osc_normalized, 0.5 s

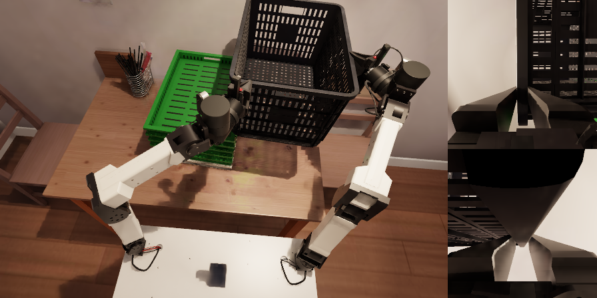R 496 -349 524, 86 51 1, 1 -4 100, 14. L 337 -48 529, 91 -40 0, 1 1 -100, 14. Camera -177 -16 1004, 54 3 -84, 8 -100 2

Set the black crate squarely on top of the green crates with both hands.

[0.062, 0.451, -0.024, -0.002, 0.002, -0.004, 1.00, 0.058, 0.455, -0.019, 0.001, 0.002, -0.010, 1.00]
